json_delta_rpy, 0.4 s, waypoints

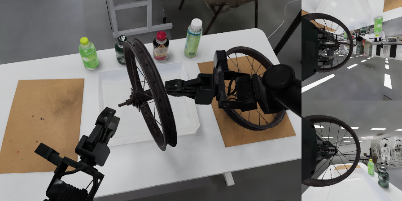R 508 -50 259, 19 98 -2, -3 -2 -100, 9. L 428 115 282, 86 -50 6, -2 9 100, 45. Camera 142 49 892, 46 -6 -88, -12 -99 0

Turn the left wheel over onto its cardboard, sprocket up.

{"right": {"position": {"x": 6.8, "y": 3.9, "z": 19.1}, "rotation": {"roll": 2.7, "pitch": -0.9, "yaw": -0.7}, "grip": 0.00}, "left": {"position": {"x": -0.2, "y": 0.1, "z": -0.6}, "rotation": {"roll": -0.2, "pitch": 0.1, "yaw": 0.0}}}
